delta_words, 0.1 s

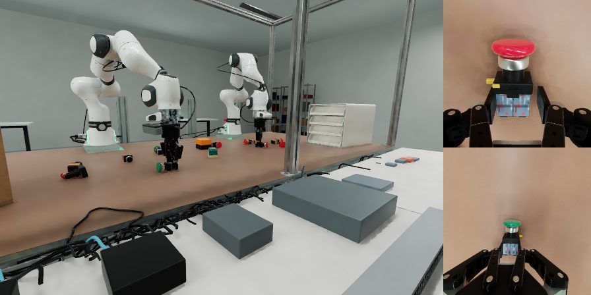R -203 225 863, 0 100 0, -68 0 73, 36. L 249 225 1422, 0 100 -1, -31 -1 -95, 49. Camera 245, 0 17 99, 100 -1 0

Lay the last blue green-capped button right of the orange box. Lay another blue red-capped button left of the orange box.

R left 2 up 1 away 2 tipaway 0 close 36 L up 1 away 3 tipaway 0 close 40
